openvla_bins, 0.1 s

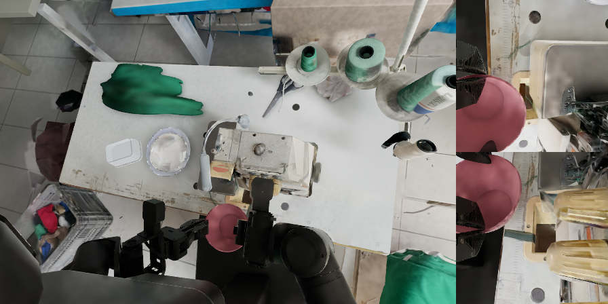R 53 220 749, -4 20 98, 99 16 0, 2. L -67 213 784, 56 -14 81, 83 10 -56, 3. Camera 858, -26 -20 -94

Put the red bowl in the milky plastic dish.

127 128 128 128 126 128 54 127 128 129 128 128 128 0
